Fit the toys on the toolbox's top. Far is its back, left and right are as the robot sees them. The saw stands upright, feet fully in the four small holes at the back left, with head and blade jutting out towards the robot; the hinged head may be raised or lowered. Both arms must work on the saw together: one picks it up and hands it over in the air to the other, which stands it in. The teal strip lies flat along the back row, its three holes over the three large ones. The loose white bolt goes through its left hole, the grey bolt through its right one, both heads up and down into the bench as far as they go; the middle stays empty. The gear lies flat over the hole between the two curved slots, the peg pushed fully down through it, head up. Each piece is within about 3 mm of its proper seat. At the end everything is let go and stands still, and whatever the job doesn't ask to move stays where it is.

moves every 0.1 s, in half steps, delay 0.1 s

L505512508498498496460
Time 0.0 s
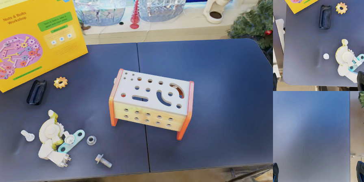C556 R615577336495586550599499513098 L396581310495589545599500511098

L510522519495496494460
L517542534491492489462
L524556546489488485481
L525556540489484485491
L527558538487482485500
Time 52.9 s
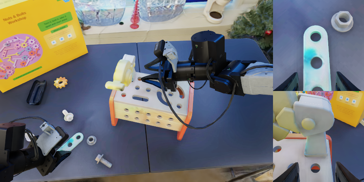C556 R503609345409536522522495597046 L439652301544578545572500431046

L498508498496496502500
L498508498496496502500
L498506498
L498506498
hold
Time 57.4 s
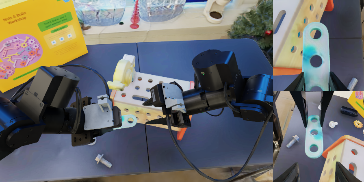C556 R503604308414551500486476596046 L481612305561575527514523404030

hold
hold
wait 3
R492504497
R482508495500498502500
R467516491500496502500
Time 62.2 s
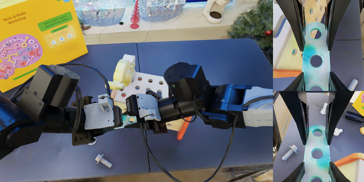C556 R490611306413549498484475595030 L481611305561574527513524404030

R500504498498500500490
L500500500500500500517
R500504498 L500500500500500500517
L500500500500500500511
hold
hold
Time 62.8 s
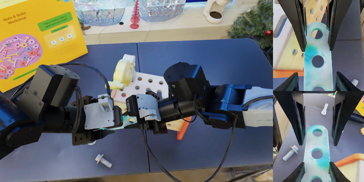C556 R490611305413549497483475595030 L481611305561574527514524404046

hold
R500504500 L492492499
L482484499
L468468493500498500500
R500504500 L461450489500498500500
R500504500 L462450495496490498482
R500504500 L465462505492482495482
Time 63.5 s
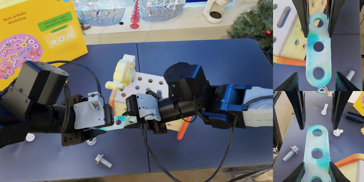C556 R489611306413549497483476596030 L475607304559576528516523404042

R500504500 L469486515484472495492
R500504500 L470502524478462496500
R502502502 L470508528474456496500
R502498504 L467514533472452498500
R510480499502508502490 L467522535470448498500
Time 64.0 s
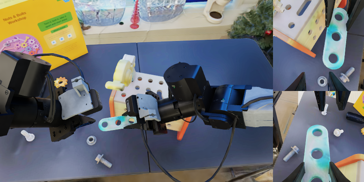C556 R489611305413549497483476596030 L469603307555577533535515408029

R521462492501516506490 L467528535470448500500
R542452477497524508490 L467526531472450500500
R559444469493530509490 L469524532474452500500
R556454473491528507490 L474522526478460498500
R563480485486532501490 L474522526478460498500
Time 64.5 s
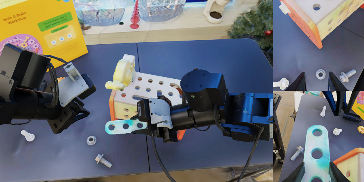C556 R496605299411546504492477597030 L463607313545581537560502420029

R575508496480534496490 L472524528478458500500
R564518503480530494490 L476522524480464500500
R551516534481528492490 L476524524480462500500
R543514562479526492490 L474526524480460500500
R537514563483522493490 L476524522482464501500
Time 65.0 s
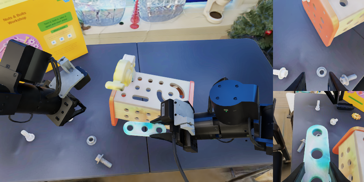C556 R507604298414548513508487599030 L459609317538585537576494436029

R522500572486516499490 L474526520482464501500
R508490573488508501490 L474524522482464501500
R501486584488504501490 L474526522480464500500
R493480588490500503490 L474528522480464502500
R493478586494498505490 L474530522482462502500
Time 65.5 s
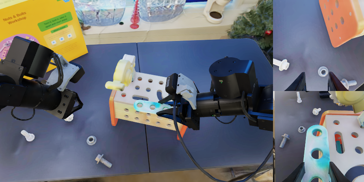C556 R512606315417553520521496598030 L455612321531588536588488453029

R493478584496496506490 L474528522482462501500
R497482584498494506490 L470530522482460502500
R501484586500492506490 L470532522480458502500
R502486574500492506490 L472530520482462502500
R503498562501492506490 L470534522482458502500
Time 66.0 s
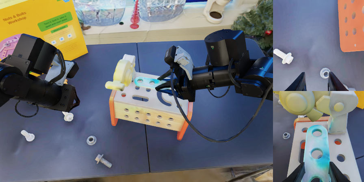C556 R513605333417551520524501597030 L451616325524591534595485475029

R504508552501492506490 L466538523480452502500
R503514536502494504490 L464544523478448504500
R500510524504494504490 L462548523478444504500
R497500514504494504490 L462548521477444506500
R497502510 L460546521477442506500
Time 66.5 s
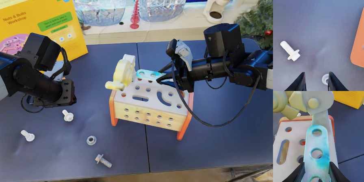C556 R514607340415549519523502597030 L446623329513595528598484507029

R499506510 L460548519479442508500
R501506510 L460550519481442508500
R501504510 L461552515481444510500
R501504510 L463548511483448511500
R499502510 L467540509485458509500
